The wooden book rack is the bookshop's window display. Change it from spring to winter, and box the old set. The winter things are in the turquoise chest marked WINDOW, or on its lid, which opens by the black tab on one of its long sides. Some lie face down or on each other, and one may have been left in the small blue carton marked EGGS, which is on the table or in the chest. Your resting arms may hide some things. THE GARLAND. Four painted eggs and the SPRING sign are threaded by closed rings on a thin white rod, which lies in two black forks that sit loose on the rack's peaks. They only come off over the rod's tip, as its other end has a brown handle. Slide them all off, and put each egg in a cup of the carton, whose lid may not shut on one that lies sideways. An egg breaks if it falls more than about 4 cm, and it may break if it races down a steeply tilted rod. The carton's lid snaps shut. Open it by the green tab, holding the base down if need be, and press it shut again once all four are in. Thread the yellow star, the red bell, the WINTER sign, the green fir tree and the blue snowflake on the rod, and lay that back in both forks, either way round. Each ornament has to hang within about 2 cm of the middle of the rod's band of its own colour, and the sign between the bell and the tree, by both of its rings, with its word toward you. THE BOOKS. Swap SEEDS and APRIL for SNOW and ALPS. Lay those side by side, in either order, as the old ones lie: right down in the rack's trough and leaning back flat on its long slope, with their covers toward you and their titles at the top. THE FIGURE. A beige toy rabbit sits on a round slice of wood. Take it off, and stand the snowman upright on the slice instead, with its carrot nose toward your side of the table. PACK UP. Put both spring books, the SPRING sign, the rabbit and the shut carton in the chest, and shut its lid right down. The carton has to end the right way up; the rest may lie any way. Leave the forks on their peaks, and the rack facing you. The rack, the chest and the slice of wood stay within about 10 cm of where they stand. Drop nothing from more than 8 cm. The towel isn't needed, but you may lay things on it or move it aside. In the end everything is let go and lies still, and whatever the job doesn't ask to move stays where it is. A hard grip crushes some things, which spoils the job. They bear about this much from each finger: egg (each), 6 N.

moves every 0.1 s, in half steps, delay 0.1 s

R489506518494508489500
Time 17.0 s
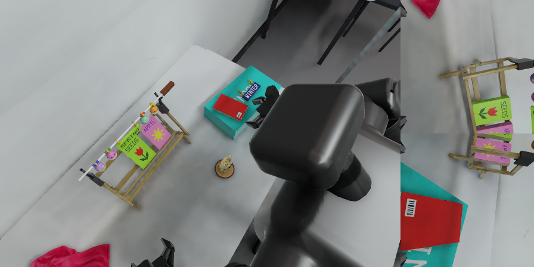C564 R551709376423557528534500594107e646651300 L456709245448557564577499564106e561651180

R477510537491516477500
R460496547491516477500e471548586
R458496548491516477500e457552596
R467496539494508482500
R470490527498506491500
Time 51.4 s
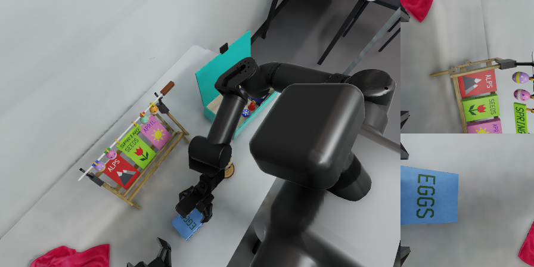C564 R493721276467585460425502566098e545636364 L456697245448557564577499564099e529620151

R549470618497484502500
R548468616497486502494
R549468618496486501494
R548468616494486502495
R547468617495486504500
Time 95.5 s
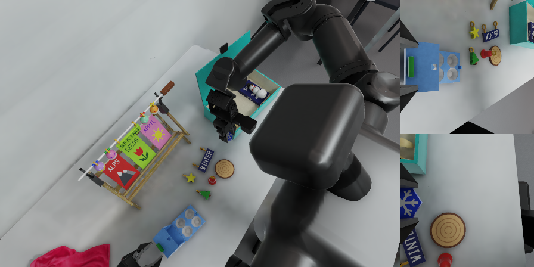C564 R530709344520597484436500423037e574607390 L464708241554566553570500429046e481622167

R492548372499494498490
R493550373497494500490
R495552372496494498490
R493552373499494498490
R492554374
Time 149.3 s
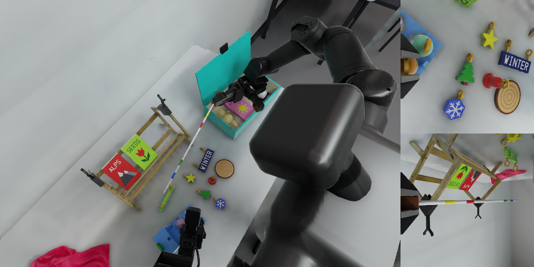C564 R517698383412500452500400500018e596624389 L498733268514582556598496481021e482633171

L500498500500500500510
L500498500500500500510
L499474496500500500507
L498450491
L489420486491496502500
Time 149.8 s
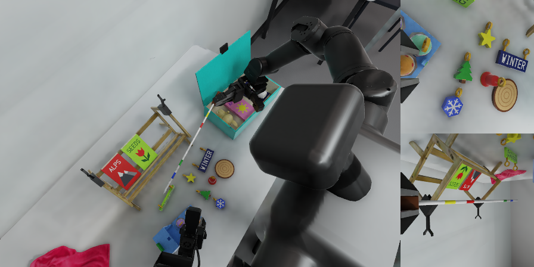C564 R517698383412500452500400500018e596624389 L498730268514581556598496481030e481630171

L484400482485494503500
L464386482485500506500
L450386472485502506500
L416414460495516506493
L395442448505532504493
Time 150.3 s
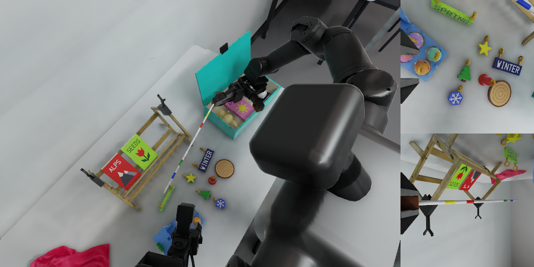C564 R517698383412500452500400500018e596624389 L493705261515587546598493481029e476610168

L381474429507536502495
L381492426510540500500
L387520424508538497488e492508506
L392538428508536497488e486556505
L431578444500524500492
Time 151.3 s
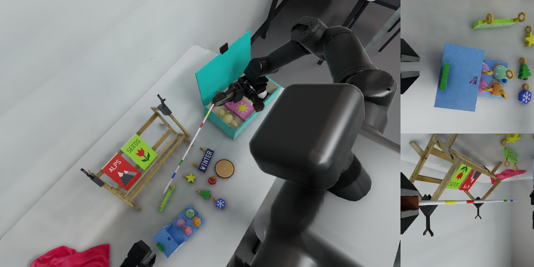C564 R517698383412500452500400500018e596624389 L459724237532588535580495441012e476614168

L539486536496500505500
L543464538495500506500
L545456541492502509500
L544456547491502512500
L548464554493502510500
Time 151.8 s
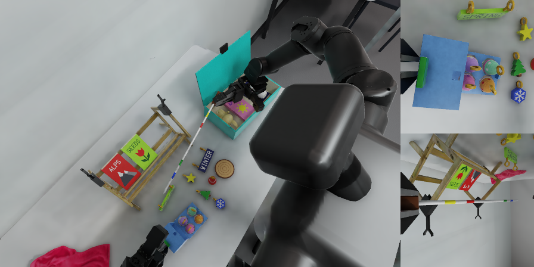C564 R517698383412500452500400500018e596624389 L470720246527592529581495442012e476614169

L550472558493502510500
L555484561494502509500
L559492563494502509500
L561506562493500508500e518614541
L562516564495500506500e519614556
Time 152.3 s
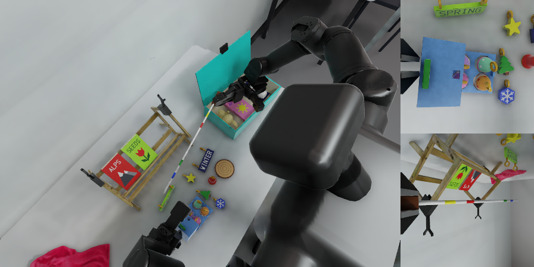C564 R517698383412500452500400500018e596624389 L481717258516597519581498442012e477628173

L560526555495500506500
L553530548495502506500
L533526531
L516522515
L502522506
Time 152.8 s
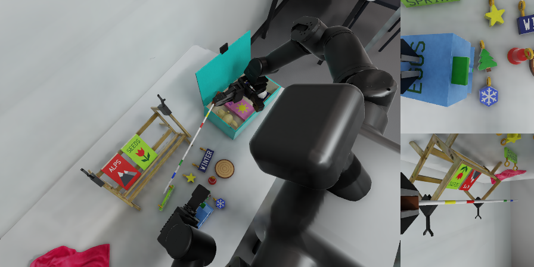C564 R517698383412500452500400500018e596624389 L492723268511598515581500442012e479647186

L502524503
L500500500
L500500500
L497506502
L497500502
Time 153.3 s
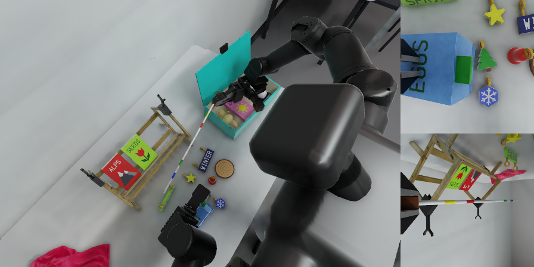C564 R517698383412500452500400500018e596624389 L492723268511598515581500442012e480648186

hold
hold
L498504501
L498508501
L500506500
L500504500
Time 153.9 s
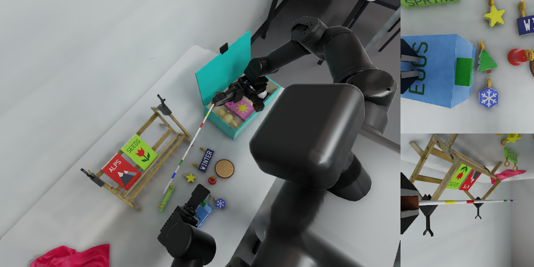C564 R517698383412500452500400500018e596624389 L491723268511598515581500442012e480648186

L500504500
L500504500
L500504500
L500504500
L500504500
L500504500
L502508499
L500512497
L500510497
L502510496
L500500500
L500500500
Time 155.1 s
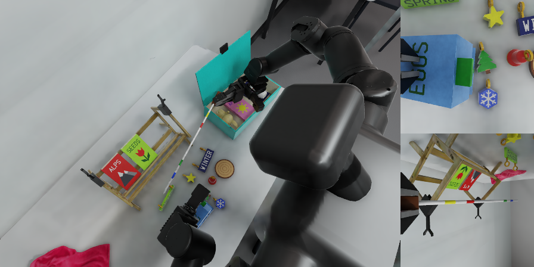C564 R517698383412500452500400500018e596624389 L491724269511598515581500442012e480648186

L501492502
L501492502
L500494503
hold
hold
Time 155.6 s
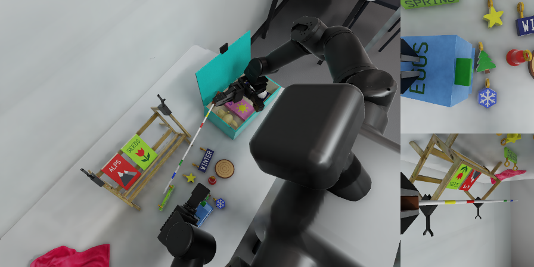C564 R517698383412500452500400500018e596624389 L492723269511598515581500442012e479648187

L500504500
L500508500
L500506500
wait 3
L500506500
L500508500
L500508500
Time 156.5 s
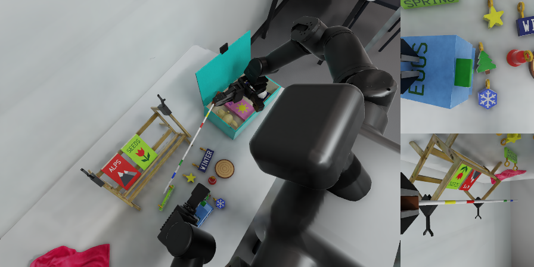C564 R517698383412500452500400500018e596624389 L491723269511598515581500442012e479648187

L500508500
L500506497
L500506497
L500506497
L500506497
L500506497
L500506497
L500510497
L499512496
L501512494
L501510494
L501510494
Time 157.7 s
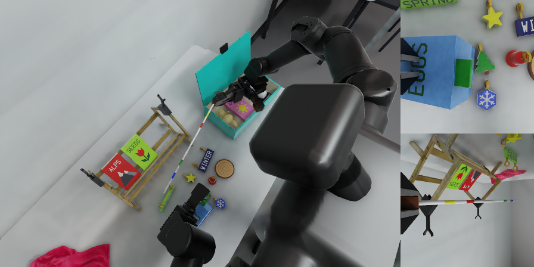C564 R517698383412500452500400500018e596624389 L491723270511598516581500442013e480648186

L501510494
L501510494
L501510494
L501510494
L501510494
L502490496500500500500
L503470498
L519462516514504489510
L529464536526506481510
L533470535526504478518
L536472538529504479513
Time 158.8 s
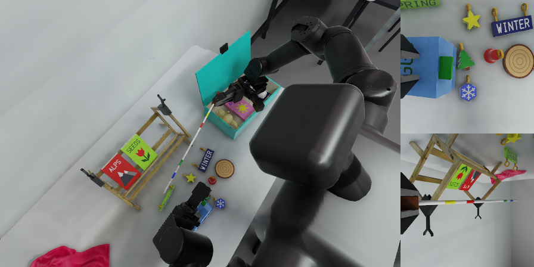C564 R517698383412500452500400500018e596624389 L497716275521594527579500439023e481646182

L534476537529504479521
L533480531525506479515
L523486521518504484509
L513492515512502489500
L506498505504500495500
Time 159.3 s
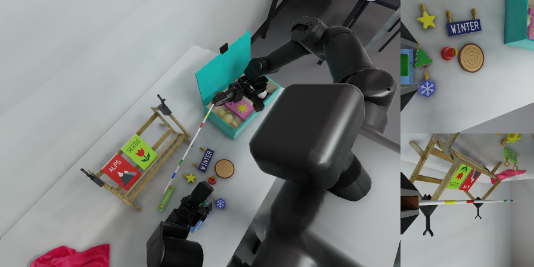C564 R517698383412500452500400500018e596624389 L505710284538580546576501435046e485645177

hold
hold
hold
L498518501
L498536504
L498536504
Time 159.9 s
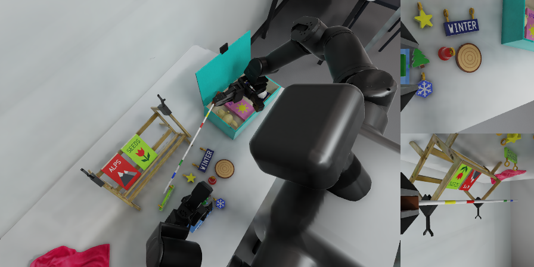C564 R517698383412500452500400500018e596624389 L505712284539579547576500435046e486646177

L498526504
L498514504501502502482
L500506503501502502482
L500502503500500500488
L500502503
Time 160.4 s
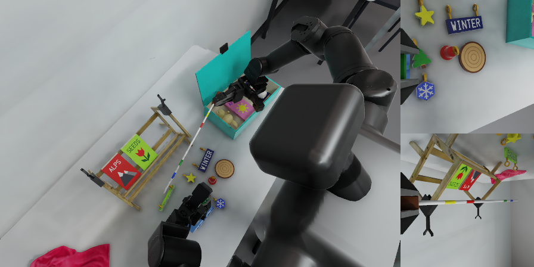C564 R517698383412500452500400500018e596624389 L505717285540579546576500435032e487647178

L487490485
L473476470502500499500
L459470458504500499506
L456474450
L454484444502500499500
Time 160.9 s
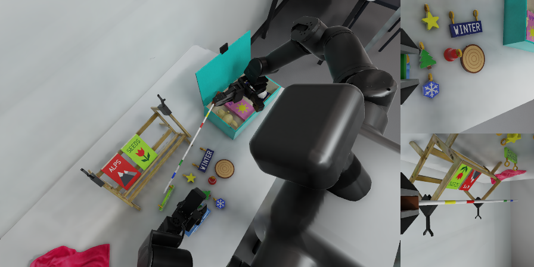C564 R517698383412500452500400500018e596624389 L500712280541577549576501435032e485639174

L454488444
L461496454500500500500
L472500466
L486502481
L494502492
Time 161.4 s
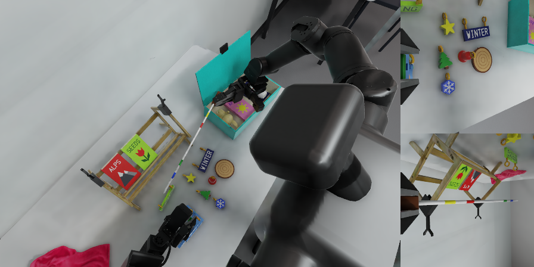C564 R517698383412500452500400500018e596624389 L492710270542576550576501435032e481625168

hold
hold
hold
hold
L488498487512500489500
L476496471525500479500
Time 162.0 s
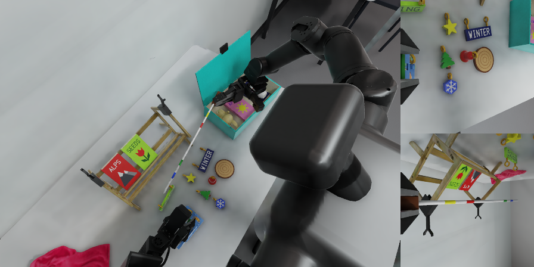C564 R517698383412500452500400500018e596624389 L491709269544574551576501435032e481625168

L460502452527500475500
L459502448529500471500
L454502452535498469500
L454502452538496467500
L455506456536496468500
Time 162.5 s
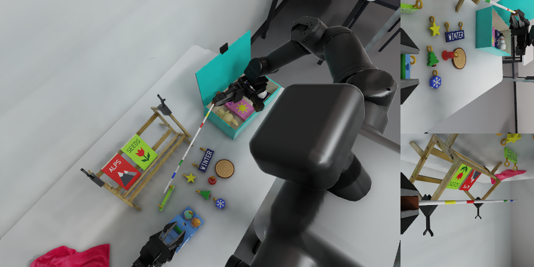C564 R517698383412500452500400500018e596624389 L483707258560542568575500433032e485632169

L456510463535496469500
L465508479526496478500
L476508491518496487500
L485504496508498494500
L494504505
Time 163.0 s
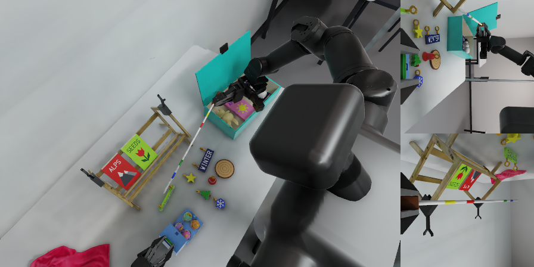C564 R517698383412500452500400500018e596624389 L475707249565511575575500434032e492652179

L496502505
hold
hold
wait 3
L500502500500500500515
L499502498500500500515
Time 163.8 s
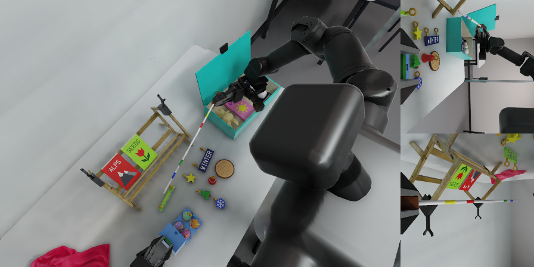C564 R517698383412500452500400500018e596624389 L475708249565511575576500435034e491651179

L498472501500500500511
L499444506500500503500
L489450533478506524485
L481470561458512541485
L481478571455514550476
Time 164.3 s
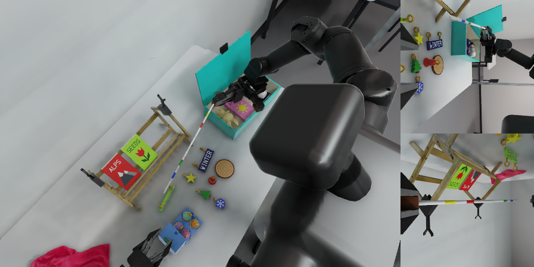C564 R517698383412500452500400500018e596624389 L473701255563527573575501434038e487641173

L489492576455514553484
L524516567454514552482
L552532564454512552489
L582550551459512545494
L598558549464512542500
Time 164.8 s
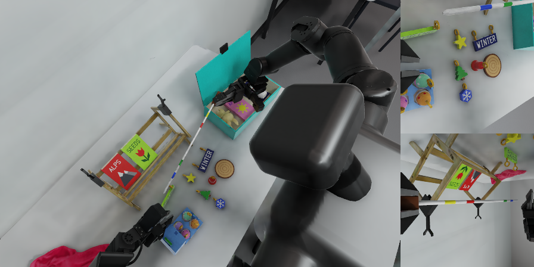C564 R517698383412500452500400500018e596624389 L475709270542581541568502426009e478630173

L600550541471512529491
L587538538480508520491
L558528525486506515500
L546518518492506509500
L520510507495502504500
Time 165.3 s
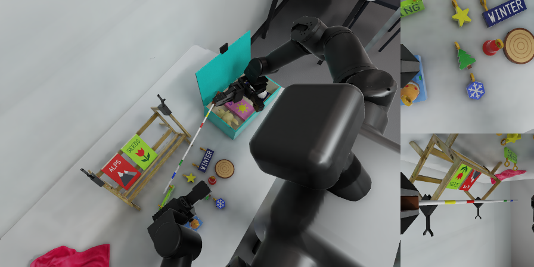C564 R517698383412500452500400500018e596624389 L493721277521596518562501422000e480649186

L512502503
hold
hold
L500518497
L498534497
L501542494
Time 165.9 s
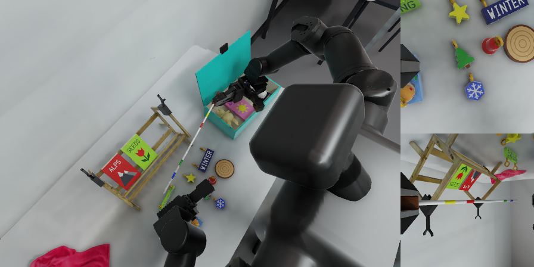C564 R517698383412500452500400500018e596624389 L494723278520596517562501422000e481651188

L502544493
L499528488
L495510486
L488502484
L488502484
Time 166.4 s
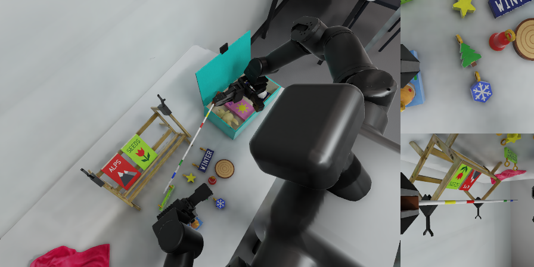C564 R517698383412500452500400500018e596624389 L493730276520596517562501421000e482651187

L487502482
L488502484
L492484489
L499464496
L503462500
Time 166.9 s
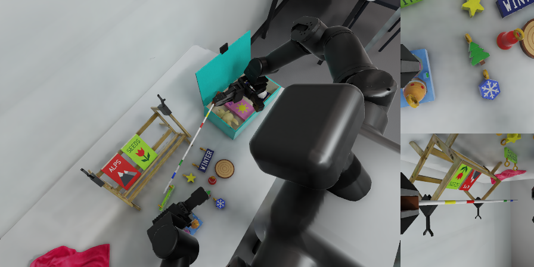C564 R517698383412500452500400500018e596624389 L490728273521596517562501422000e481648185

L500468503
L498482501
L498492501
hold
hold
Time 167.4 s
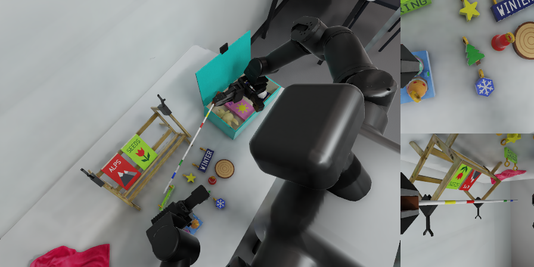C564 R517698383412500452500400500018e596624389 L491723273521596517562501421000e480646184

hold
L516500491498514504500
L533502481496530508500
L556506468494548509500
L566506464492558513500
L556516468494548512500
L545526480496534505500
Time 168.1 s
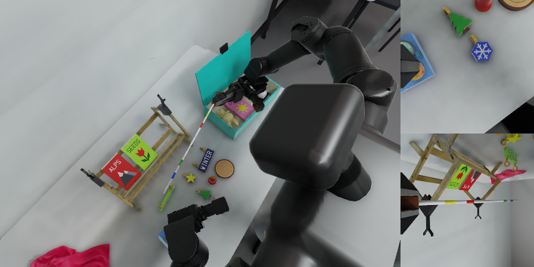C564 R517698383412500452500400500018e596624389 L501724267515599506531502405000e479645184

L522538489497516502500
L505542496
L492526499
L486510495
L479502495
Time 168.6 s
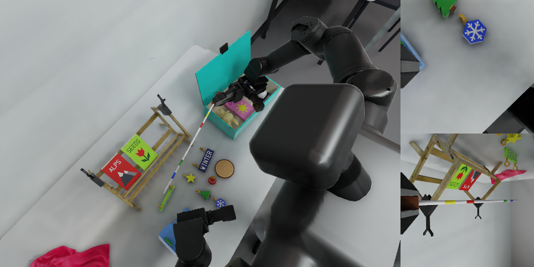C564 R517698383412500452500400500018e596624389 L503731265514599503520500402000e479647185

L474500495
L474500495
L475500496
L486480498
L494460499
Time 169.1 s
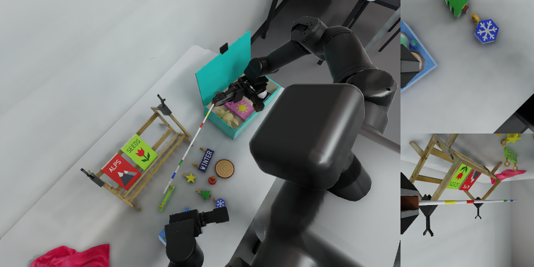C564 R517698383412500452500400500018e596624389 L498730263514599503520500402000e478643183

L489436496507492502500
L478422491509484506500
L463414473510474507500e504430445
L453408463510466507500e503406440
L438428436498464504514
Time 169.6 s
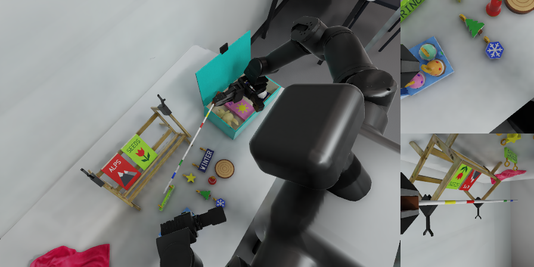C564 R517698383412500452500400500018e596624389 L492712261508599512535508407000e476631176

L427448422488466501508
L413470415481468501505
L408482416479468498500
L413520435491462494505
L420550455502458496506
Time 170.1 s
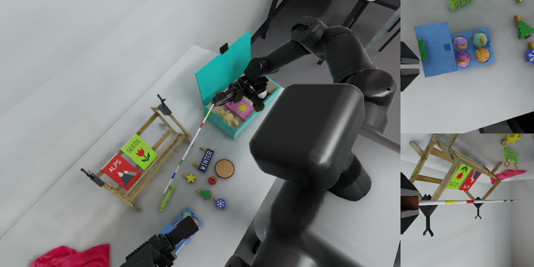C564 R517698383412500452500400500018e596624389 L474704242509600503563497422006e476607168

L451564474508466497500
L474564492513474498500
L496550498511482494500
L499536496505488496500
L502518499
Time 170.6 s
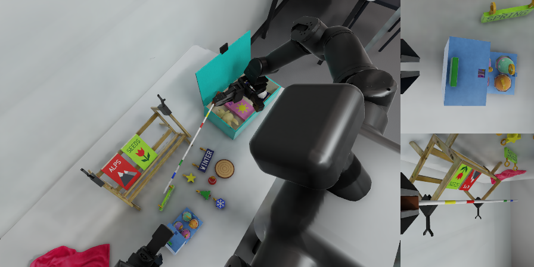C564 R517698383412500452500400500018e596624389 L464717238509599514580501441011e476607168

L504508499
L503502500
L503502500
L504502499
L504502499
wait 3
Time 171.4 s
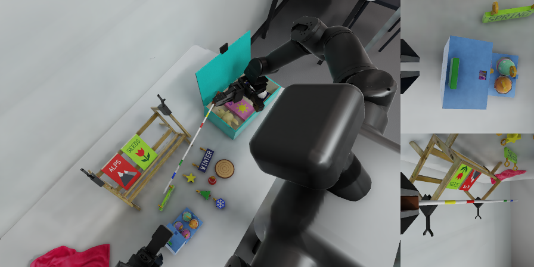C564 R517698383412500452500400500018e596624389 L464718238510598515581501442011e476609168

hold
L515502517
L527502533
L538494544
L537484547
L538482552
L539482553
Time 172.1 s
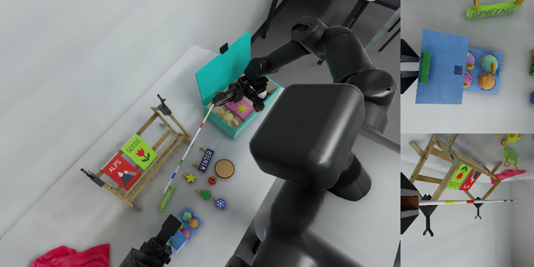C564 R517698383412500452500400500018e596624389 L472717245510599514582500442011e475616170

L542490554
L542496554
L544506552
L544512552
L541522549
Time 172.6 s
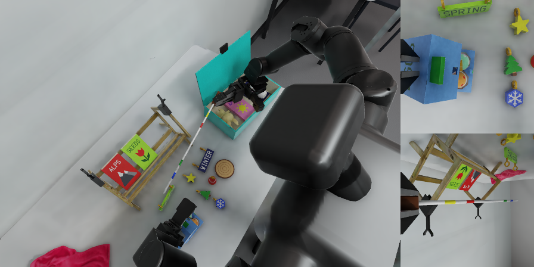C564 R517698383412500452500400500018e596624389 L481717257510599514581500442011e475630176

L539526546
L529524533
L521520525
L507510512
L501502504e507508500
